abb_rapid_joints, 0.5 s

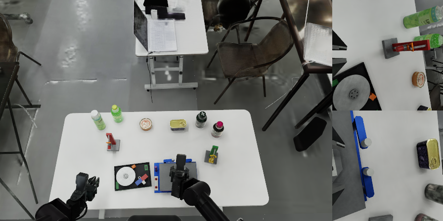R joints -21 -22 43 -94 -69 32 -59, 464 -106 104, 59 -8 -80, -11 -99 1, 52. L joints 2 77 -42 -113 68 0 23, 383 321 151, 72 -17 -67, -23 -97 0, 12. Camera 70 -49 1437, 49 2 -87, 3 -100 0
T_ROB_R: MoveAbsJ [-20.7,-22.2,42.6,-93.5,-68.5,32.5,-59.1], vmax, fine, tool0;
T_ROB_R: g_MoveTo 51.6;
T_ROB_L: MoveAbsJ [1.5,77.3,-42.4,-113.3,68.4,0.0,23.2], vmax, fine, tool0;
T_ROB_L: g_MoveTo 12.1;

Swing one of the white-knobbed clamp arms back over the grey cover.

T_ROB_R: MoveAbsJ [-22.7,-10.6,37.8,-83.5,-65.2,21.4,-70.5], vmax, fine, tool0;
T_ROB_R: g_MoveTo 36.6;
T_ROB_L: g_MoveTo 12.9;
